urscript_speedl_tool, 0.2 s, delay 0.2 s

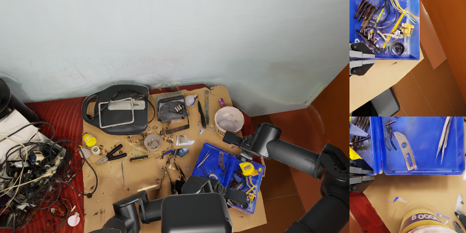R 308 1203 384, -9 99 5, 43 -1 90, 5. L 231 1199 170, 49 85 -19, -36 0 -93, 4. Camera 1292, 0 89 45, 100 0 0

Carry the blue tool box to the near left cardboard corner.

speedl(in_tool([0.036, -0.035, 0.003, -0.04, -0.01, 0.17]), a=5) # right
rq_move(255) # right
speedl(in_tool([-0.066, 0.031, -0.041, -0.11, 0.00, 0.17]), a=5) # left
rq_move(255) # left
